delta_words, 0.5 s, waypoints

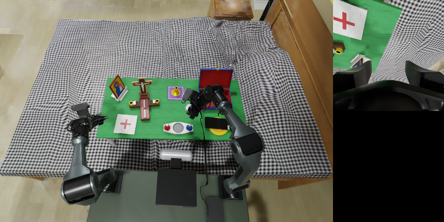R 142 888 492, -28 95 17, -42 4 -91, 57. L -356 888 420, -16 85 50, -95 0 -30, 61. Camera 1347, 1 88 47, 100 -2 0

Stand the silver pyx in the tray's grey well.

R left 46 down 70 near 27 tipnear 2 ccw 18 tipleft 2 close 6 L right 0 tipaway 0 open 1
